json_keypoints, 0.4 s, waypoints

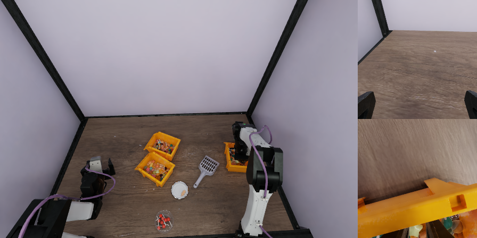R 364 -413 42, -15 -31 -94, -92 38 3, 15. L 361 330 97, 95 20 -23, 20 -98 -5, 87. Camera -55 -30 873, 66 -5 -75, -5 -100 1
{"right": {"points": [382.9, -376.4, 154.2, 380.6, -420.2, 41.2, 348.1, -406.7, 42.1]}, "left": {"points": [246.8, 305.6, 125.3, 371.5, 277.6, 94.8, 350.2, 382.7, 100.1]}}

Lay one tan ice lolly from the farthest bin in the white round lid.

{"right": {"points": [384.4, -378.1, 125.8, 383.2, -420.1, 12.0, 349.9, -406.0, 12.9]}, "left": {"points": [246.7, 305.9, 125.3, 371.5, 277.8, 94.8, 350.1, 383.1, 100.1]}}
